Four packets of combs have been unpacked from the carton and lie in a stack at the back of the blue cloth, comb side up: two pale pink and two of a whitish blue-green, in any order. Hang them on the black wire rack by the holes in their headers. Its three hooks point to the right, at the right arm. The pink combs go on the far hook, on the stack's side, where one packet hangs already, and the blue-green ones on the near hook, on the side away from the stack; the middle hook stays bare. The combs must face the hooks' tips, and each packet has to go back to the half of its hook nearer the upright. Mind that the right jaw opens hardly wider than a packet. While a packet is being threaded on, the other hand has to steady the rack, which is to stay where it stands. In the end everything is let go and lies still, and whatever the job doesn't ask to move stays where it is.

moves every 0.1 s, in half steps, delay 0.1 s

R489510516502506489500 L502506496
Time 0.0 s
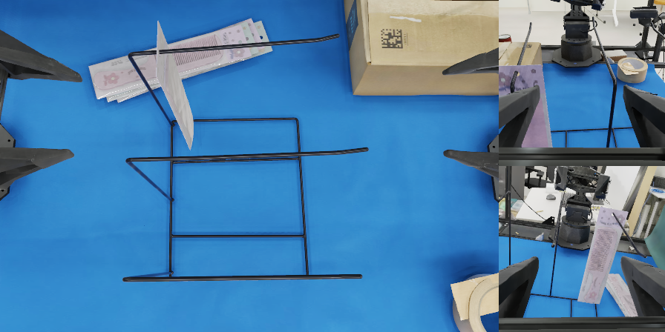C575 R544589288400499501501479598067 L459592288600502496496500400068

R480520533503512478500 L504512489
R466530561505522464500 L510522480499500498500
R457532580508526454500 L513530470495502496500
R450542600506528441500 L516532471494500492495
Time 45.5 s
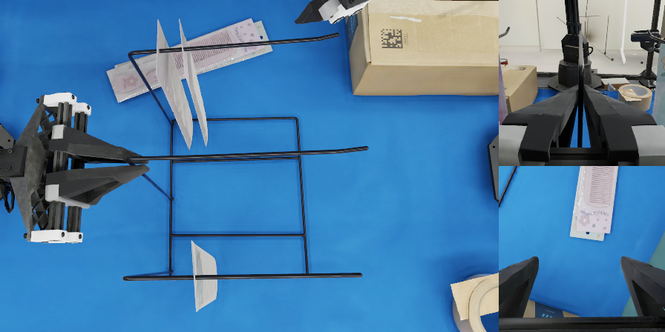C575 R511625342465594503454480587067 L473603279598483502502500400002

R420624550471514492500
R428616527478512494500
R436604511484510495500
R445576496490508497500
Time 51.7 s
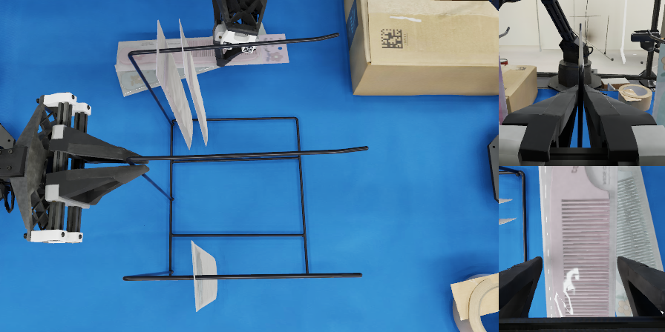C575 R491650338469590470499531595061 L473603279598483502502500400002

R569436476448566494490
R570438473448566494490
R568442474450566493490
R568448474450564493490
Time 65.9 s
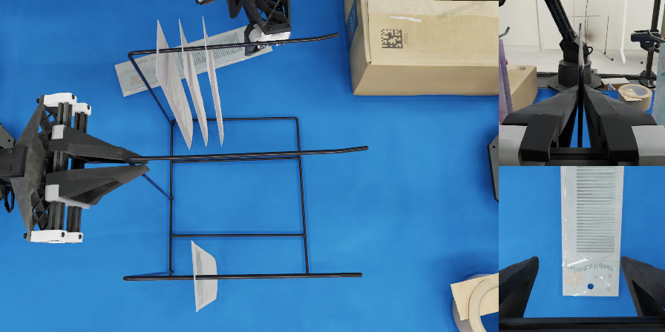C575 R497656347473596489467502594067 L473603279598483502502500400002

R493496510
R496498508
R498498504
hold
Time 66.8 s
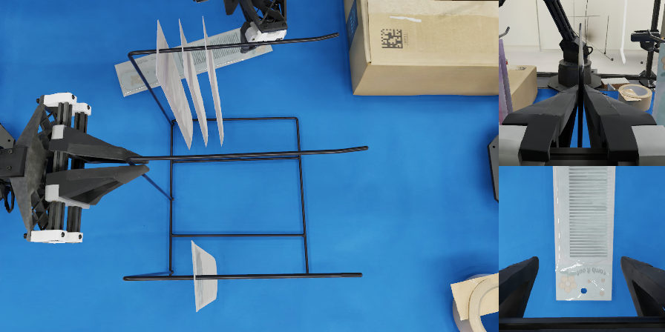C575 R496657348471595490467500595067 L473603279598483502502500400002

R462522489
R456530481
R453534478500500500500
R460532480
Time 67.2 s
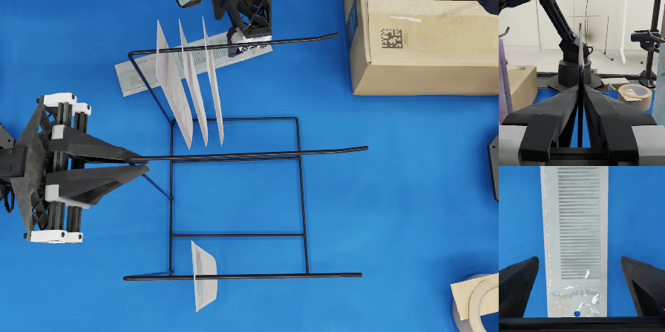C575 R490661348471595490469500595067 L473603279598483502502500400002

R465528484
R475520486
R479512488
R487504492
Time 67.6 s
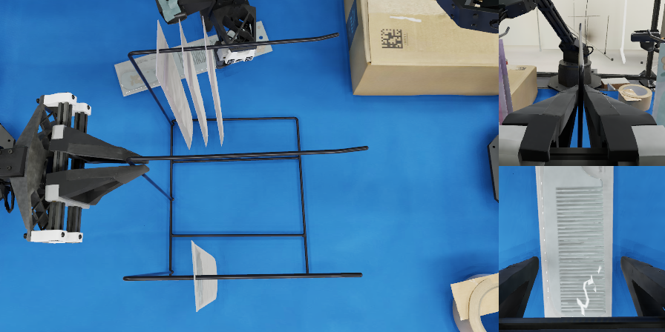C575 R485667347471595490469501595067 L473603279598483502502500400002

R493502490
R496502491
R496502491
R494502489
R496502491
R496502491
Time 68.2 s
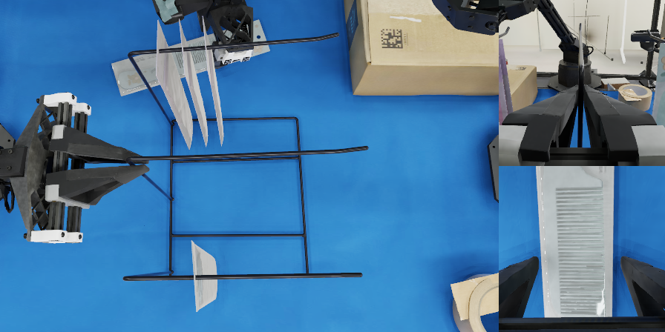C575 R484667347471595490469500595067 L473603279598483502502500400002

R496502491
R498502491
R500502493
R499502496
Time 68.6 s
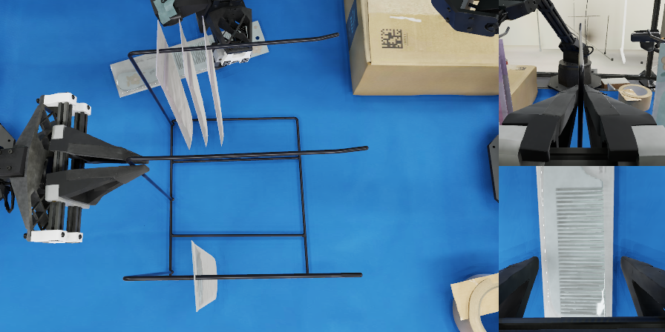C575 R484667346471595491469500595067 L473603279598483502502500400002

R500502497
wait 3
R506488501
R507478502
R522460509
R535444514
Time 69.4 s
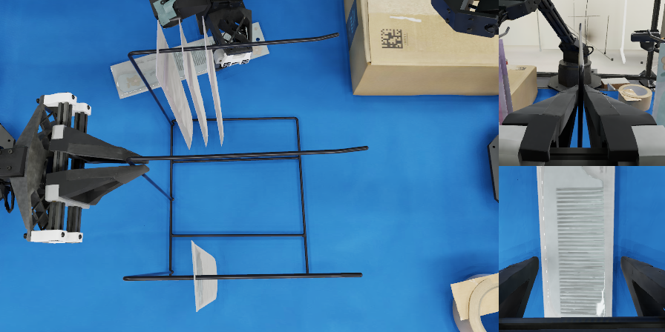C575 R485667345472595490468501595067 L473603279598483502502500400002

R548434524
R555434534504502505500
R552446539504504505500
R543456538501506504500
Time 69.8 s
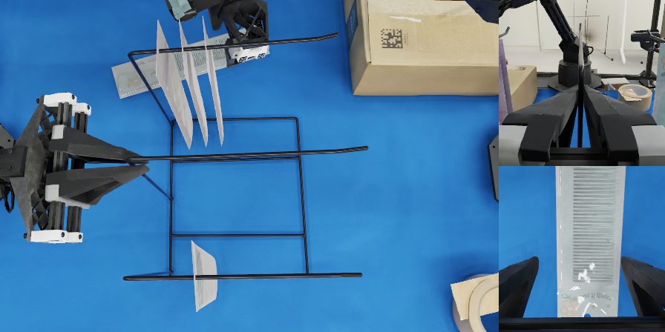C575 R491661345473596489467502594067 L473603279598483502502500400002

R528468527501504504500
R514472519
R509476516
R506474515
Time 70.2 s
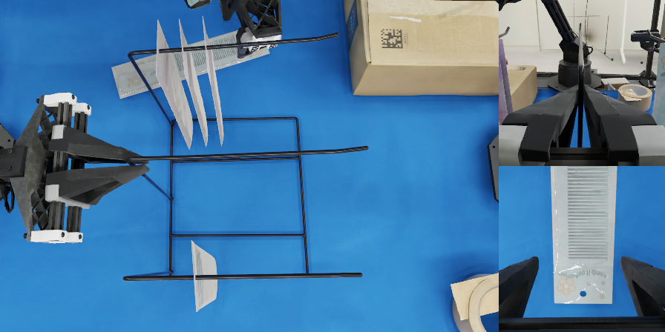C575 R495659347473596489467502594067 L473603279598483502502500400002

R506476515
R506476515
R507482512
R506490511
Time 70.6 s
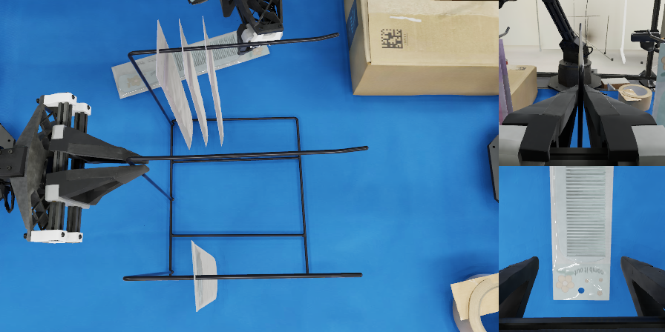C575 R495657348472595490468501595067 L473603279598483502502500400002

R502496506
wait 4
R491504494
R484510492
R469518486
R454526479
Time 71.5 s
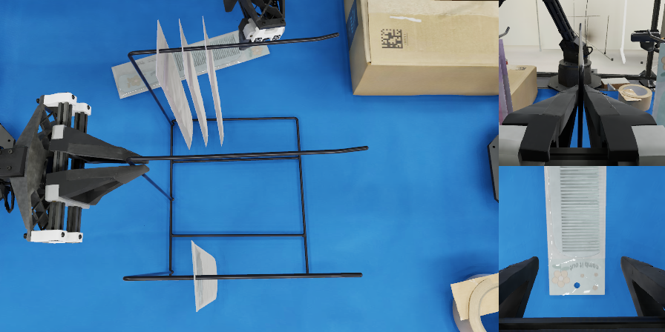C575 R495656350471595490469500595067 L473603279598483502502500400002

R450544473
R447552470
R455552476
R461548482
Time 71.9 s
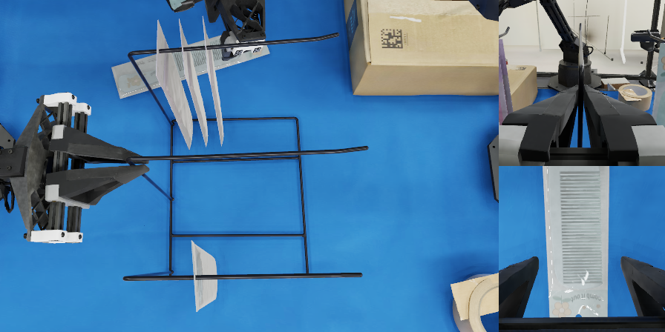C575 R488660346470595490469500595067 L473603279598483502502500400002

R472540489
R477532490
R486524491
R490520493
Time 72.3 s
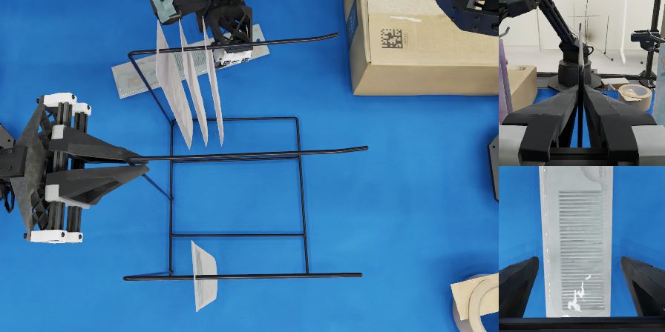C575 R484665345470595490469500595067 L473603279598483502502500400002

R492516493
R491516492
R494514492
R494514492
R495512494
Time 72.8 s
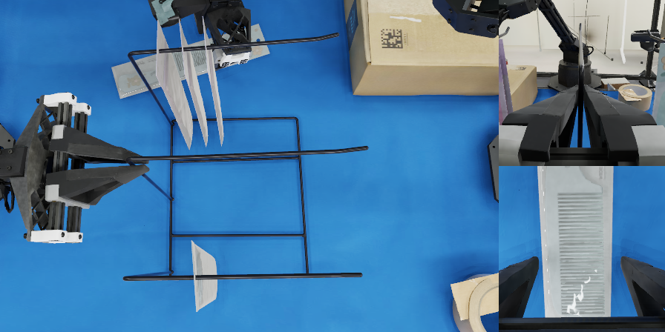C575 R483666345471595490469500595067 L473603279598483502502500400002

R495506496
hold
hold
hold
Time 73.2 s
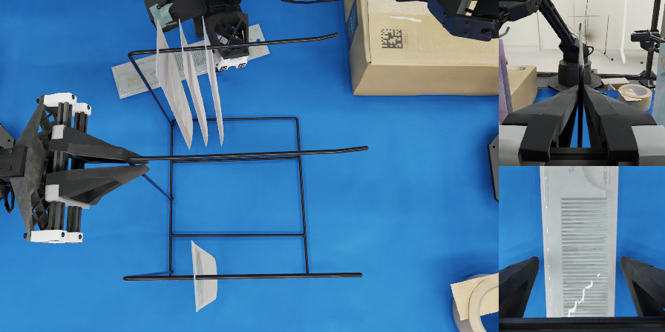C575 R483667344471595490468500595067 L473603279598483502502500400002

hold
R501500502500500500480
R500498500500500500480
R501500502500500500488
R500500500500500500488
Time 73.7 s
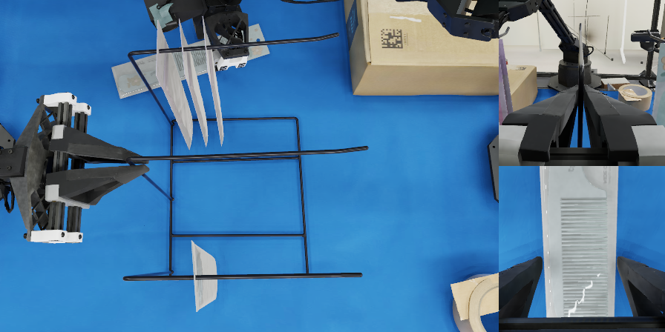C575 R483667344471595490468500595061 L473603279598483502502500400002

R501500502500500500488
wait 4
R506476501500502500490
R510454503502504499490
R529416506507510502490
R545384506511512504490
R568366507516516508490
R583362508517520510490
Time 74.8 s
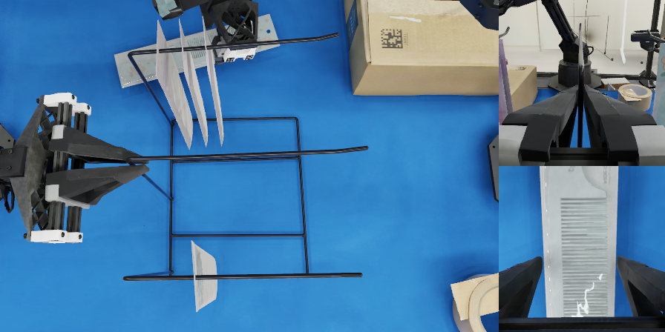C575 R488655344471596495473497596061 L473603279598483502502500400002

R595366506521522514490
R601370504522522516490
R603374498524520519490
R603380490527518522490
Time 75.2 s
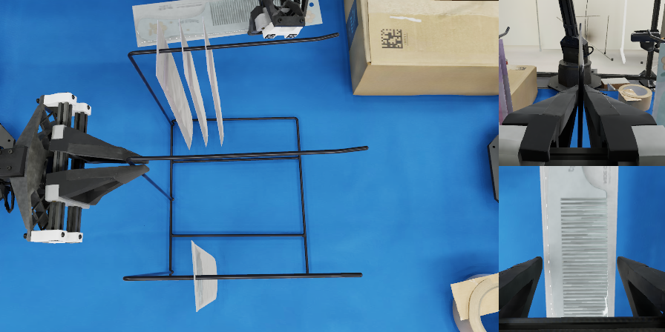C575 R503632344464593510486484598061 L473603279598483502502500400002

R602386483528514524490
R600388477531510524490
R599394466532504523490
R598400457534500522490
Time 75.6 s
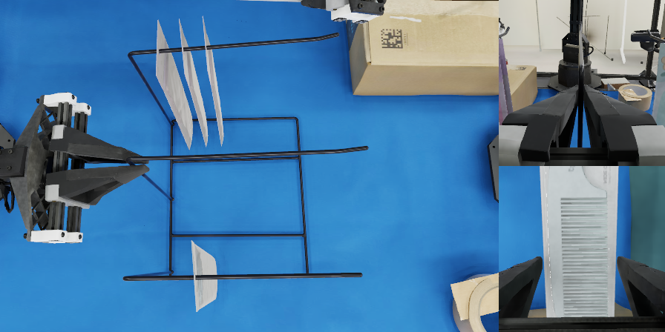C575 R520610341452583529498466594061 L473603279598483502502500400002

R595408444539492518490
R593416438544486515490
R593436430551476504490
R590452427558470494490
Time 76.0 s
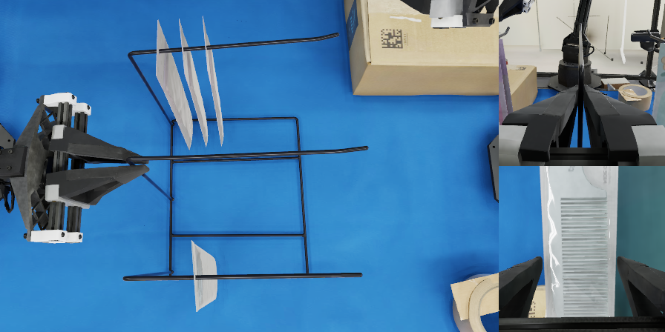C575 R537590331440566545499444583061 L473603279598483502502500400002

R566496431560464480490
R540530437559460468490
R512560443557456460490
R496574445556454455490
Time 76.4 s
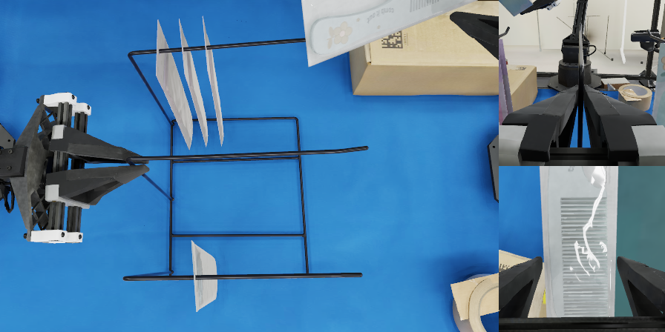C575 R549586318434554551477420556061 L473603279598483502502500400002

R485578446556454455490
R478578444558454457490
R474576442560452460490
R472572439561450462490
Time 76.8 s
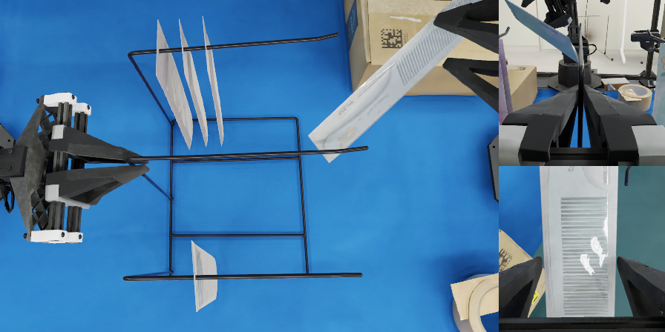C575 R548596307431553550448416518061 L473603279598483502502500400002

R471564434562448466490
R470560430562446469490
R471554424561444472490
R471550422561444474490
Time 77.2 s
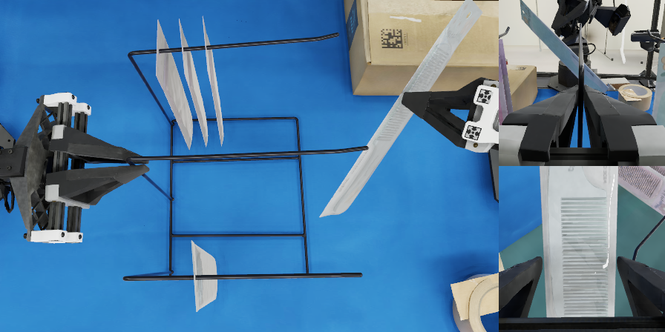C575 R543605295425549544436428472061 L473603279598483502502500400002

R471546414560442480490
R472544409560440483490
R474542402561438484490
R479544398562438486490
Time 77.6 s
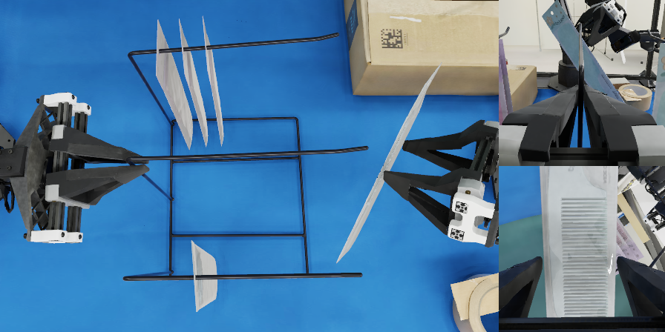C575 R538611280416544532447450431061 L473603279598483502502500400002

R482544396560438487490
R482544393560438490490
R484544402554442492490
R484540412548448494490
